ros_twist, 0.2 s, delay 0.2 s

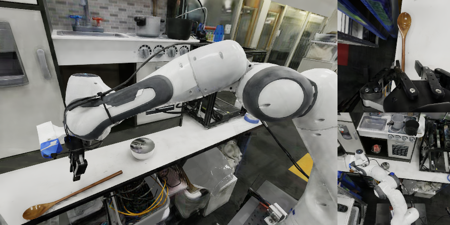R 576 511 108, -1 25 -97, 100 -1 -1, 40. Camera 91 537 585, 66 -58 -48, -63 -77 8

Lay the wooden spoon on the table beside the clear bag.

twist: {linear: {x: -0.003, y: 0.035, z: -0.114}, angular: {x: 0.02, y: -0.01, z: 0.03}}
gripper: {position: 0.040}
